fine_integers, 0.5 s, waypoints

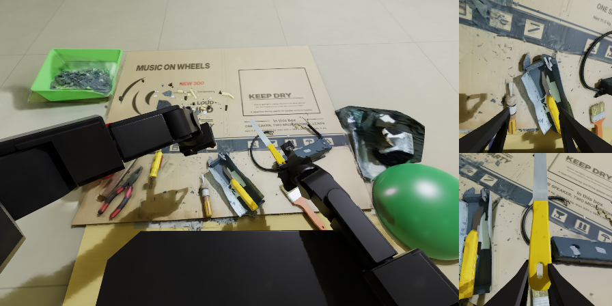R 514 -147 164, 67 24 -70, 47 -87 15, 19. L 570 111 184, 17 -20 -97, 24 -94 24, 55. Base. Camera 218 25 757, 50 0 -86, 0 -100 -1
51434,-14698,16354,-27416,-7808,-11917,1899,56985,11093,18390,28876,3881,2107,5530,0,0,0

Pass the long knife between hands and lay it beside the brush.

47363,-30161,15047,-26277,-7855,-11703,719,55300,22532,14021,29116,1063,7645,5698,-2,0,2
